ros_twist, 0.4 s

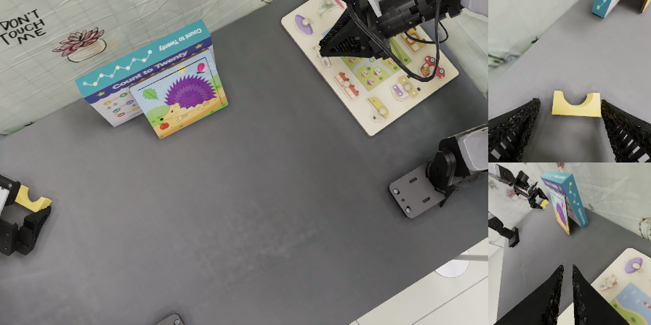R 274 -214 138, 24 80 -55, 73 -52 -44, 16. L 334 355 20, 37 -54 -76, -83 -56 0, 91. Camera 66 62 801, 17 -10 -98, -50 -86 0

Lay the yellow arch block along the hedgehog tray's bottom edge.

right_twist: {linear: {x: 0.000, y: 0.000, z: 0.000}, angular: {x: 0.00, y: 0.00, z: 0.00}}
right_gripper: {position: 0.016}
left_twist: {linear: {x: 0.000, y: 0.000, z: 0.001}, angular: {x: -0.01, y: 0.00, z: 0.00}}
left_gripper: {position: 0.050}
